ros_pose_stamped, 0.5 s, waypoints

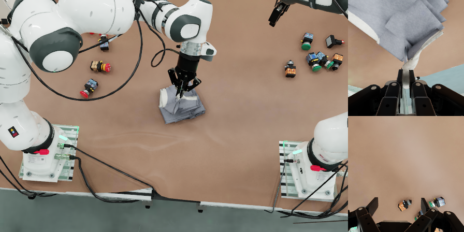R 481 -351 255, -1 -1 -100, 81 -59 0, 89. L 183 9 158, -56 17 -81, -45 -88 13, 12. Camera -303 15 1217, 35 1 -94, 6 -100 1
right_pose: {position: {x: 0.4806, y: -0.3508, z: 0.2545}, orientation: {x: 0.890, y: 0.455, z: -0.004, w: 0.001}}
right_gripper: {position: 0.0889}
left_pose: {position: {x: 0.1827, y: 0.0093, z: 0.1576}, orientation: {x: -0.920, y: 0.244, z: 0.308, w: 0.010}}
left_gripper: {position: 0.0116}

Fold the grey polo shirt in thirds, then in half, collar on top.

right_pose: {position: {x: 0.4808, y: -0.3507, z: 0.2546}, orientation: {x: 0.891, y: 0.455, z: -0.004, w: 0.002}}
left_pose: {position: {x: 0.1498, y: 0.0297, z: 0.2514}, orientation: {x: -0.931, y: 0.035, z: 0.357, w: -0.063}}
left_gripper: {position: 0.0000}
